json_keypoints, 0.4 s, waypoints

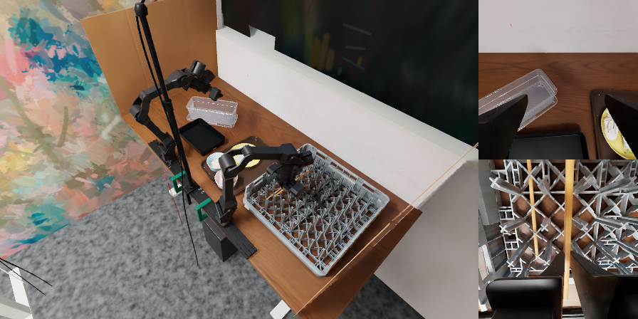R 274 -354 133, 4 0 -100, -1 -100 0, 4. L 347 240 320, 78 -2 -63, -2 -100 1, 86. Camera -325 -743 1100, 43 51 -75, 76 -65 0
{"right": {"points": [268.3, -353.4, 253.1, 273.7, -341.3, 133.2, 273.5, -365.8, 133.2]}, "left": {"points": [253.9, 242.8, 395.0, 346.1, 186.9, 320.4, 348.2, 292.8, 318.8]}}

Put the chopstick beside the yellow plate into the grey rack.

{"right": {"points": [268.1, -352.1, 233.1, 273.7, -343.5, 113.1, 273.5, -363.5, 113.3]}, "left": {"points": [253.9, 242.6, 395.2, 346.3, 186.7, 320.8, 348.4, 292.6, 319.2]}}
